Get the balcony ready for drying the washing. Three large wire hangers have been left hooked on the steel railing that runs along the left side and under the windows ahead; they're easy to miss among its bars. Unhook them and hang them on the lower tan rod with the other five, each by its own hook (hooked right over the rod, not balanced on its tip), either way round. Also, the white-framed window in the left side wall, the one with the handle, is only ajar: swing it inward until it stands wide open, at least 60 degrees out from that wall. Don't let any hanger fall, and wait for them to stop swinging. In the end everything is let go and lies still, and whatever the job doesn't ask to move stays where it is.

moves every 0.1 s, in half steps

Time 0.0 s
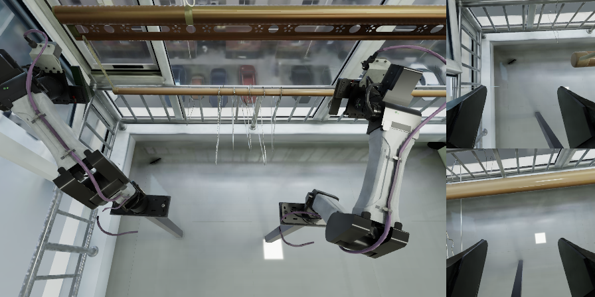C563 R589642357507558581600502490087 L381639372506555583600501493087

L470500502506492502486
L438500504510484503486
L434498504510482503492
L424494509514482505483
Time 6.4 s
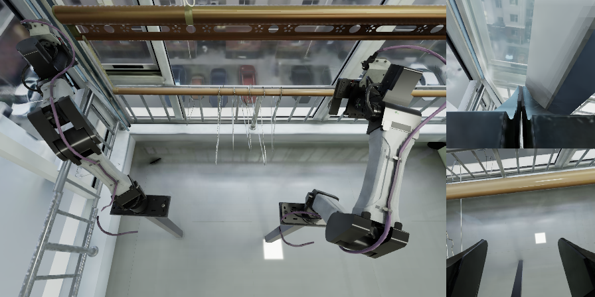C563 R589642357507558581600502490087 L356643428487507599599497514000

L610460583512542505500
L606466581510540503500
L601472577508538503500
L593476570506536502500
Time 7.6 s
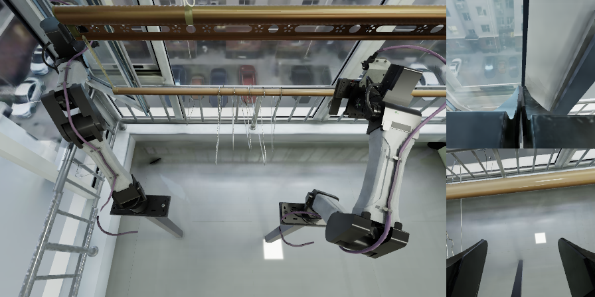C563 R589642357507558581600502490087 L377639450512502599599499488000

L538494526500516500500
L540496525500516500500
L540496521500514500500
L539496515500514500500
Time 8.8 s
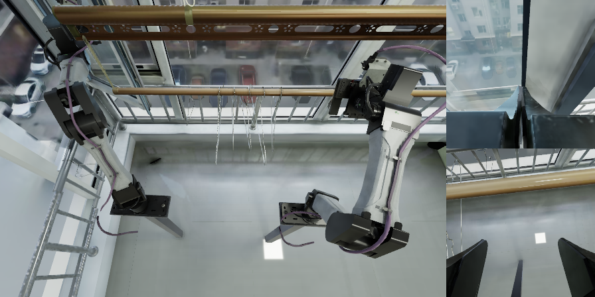C563 R589642357507558581600502490087 L379639453515502599599499485000

L522498501500508500500
L518498499500508500500
L514498497
L498496498
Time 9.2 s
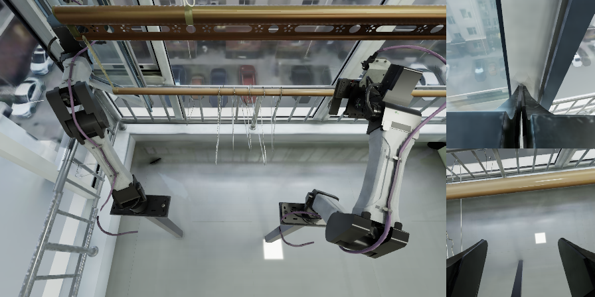C563 R589642357507558581600502490087 L386639454524502597597499476000

L476496498500490500500
L458496497500484500500
L456496497500484500500
L462496497502486500500
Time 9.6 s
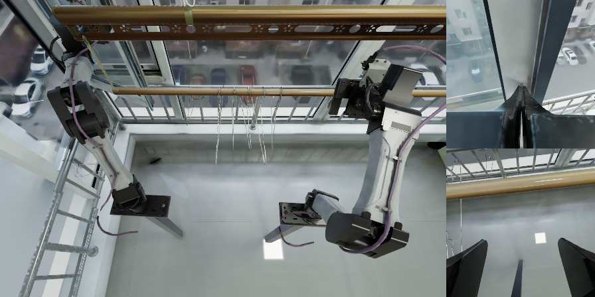C563 R589642357507558581600502490087 L388639454526502597597499474000

L464496496502486500500
L470496498502488500500
L482494499502492500500
L494496500
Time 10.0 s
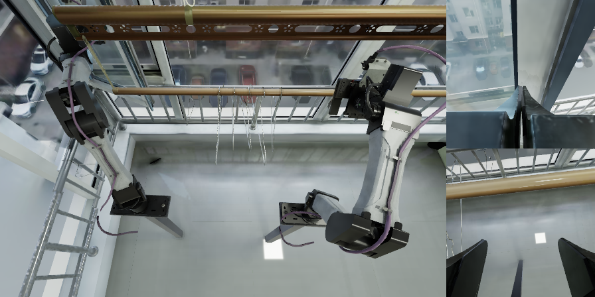C563 R589642357507558581599502490087 L383639454521502598598499480000

L500496500
L502496500
L504496500
L504496498
R500512502502498502500 L501496488
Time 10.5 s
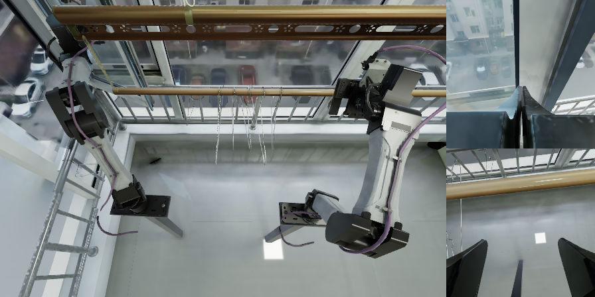C563 R589642357507558581599502490087 L383639454520502598598498480000

R502524504 L499496478
R501548510506494506500 L498514466500504500500
R501556516513492507500 L499518456500504498500
R501556520518488507500 L501516454502506500500
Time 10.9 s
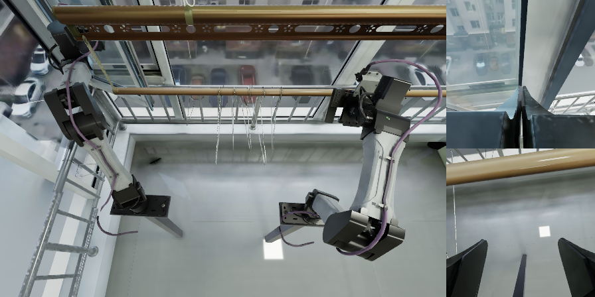C563 R589655356504563578599507490087 L381646450518505598598496482000

R500552526524486506500 L512528465502512498500
R500546532526484506500 L520540477502516498500
R500544534528484506500 L525554482500518496500
R501542538528482504500 L525564484500518496514
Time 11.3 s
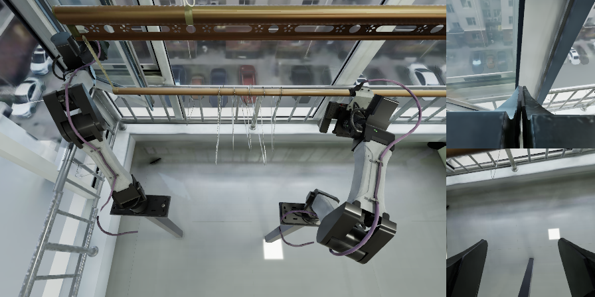C563 R590668357498561579599513492087 L381652447520506598598494480000

R501544538528482504500 L523574488498518494506
R503544538528482504500 L521584491496518494500
R503550538526482504495 L520598493493518492500
R503554538524482504495 L520614493491518491507
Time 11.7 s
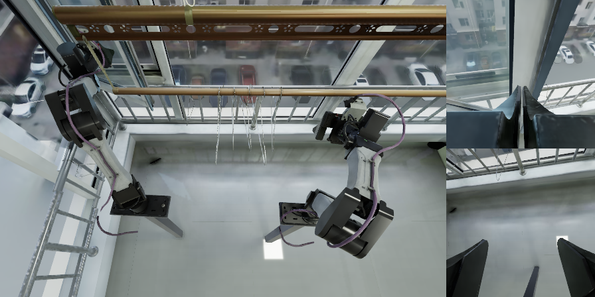C563 R590683359491556583598520498084 L383662445525506597597492476003

R503552540524482504500 L521618491491516491507
R503550540524482502500 L521614489491516491510
R503548542524482502500 L523608486493516490506
R501548540524482502500 L521604487493518492500
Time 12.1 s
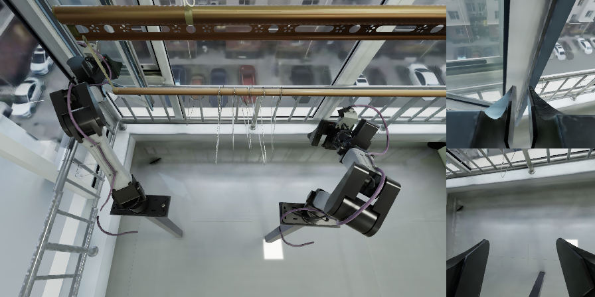C563 R590698362483553583596526503083 L385677444529509595595487473014

R501548542524484502494 L523606486493516490507
R501548544524484502494 L523610484493516490507
R501546546524486502500 L525608482491516491500
R501546548524486502500 L527610480491516491507
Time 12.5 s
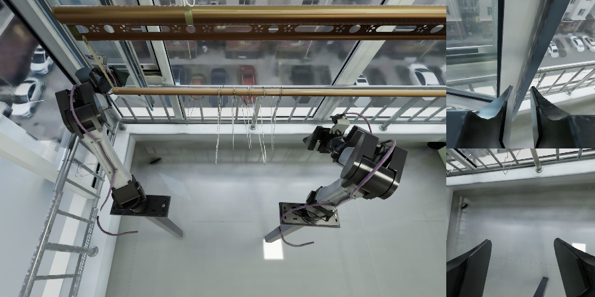C563 R589710365477551583595530507077 L386689444532510594594483470020

R499546548524486502500 L527608480493516490507
R497546548524486502500 L527608478493516490505
R495544550524486502494 L526610476493516490507
R496542556524488502494 L528608474493514490507
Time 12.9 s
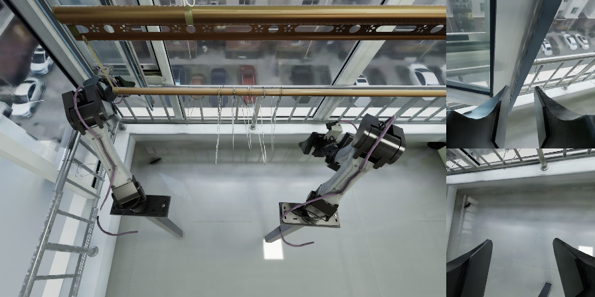C563 R589726368473548583593535511073 L388704442535511593592479467031

R498538564526488502500 L530604474493514490500
R492540567526486502500 L532606474491514491507
R488544563524486504500 L534606474491514491507
R486546557522486506500 L536604475491514491500
